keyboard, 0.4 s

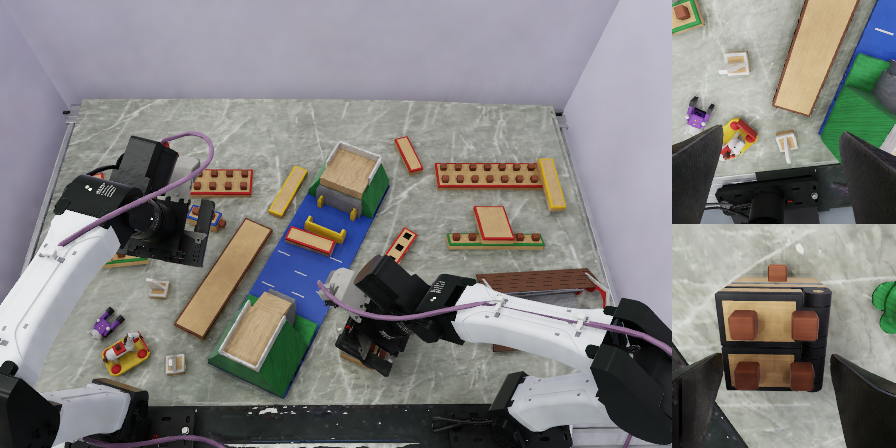R 94 920 329, -41 90 17, 40 0 92, 78. L -237 790 426, 6 92 40, 99 0 -16, 86. Camera 974, 3 85 52, 100 -3 0

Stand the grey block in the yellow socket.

R> d13 r21 s7 k1 l2 L> d45 f7 s4 e2
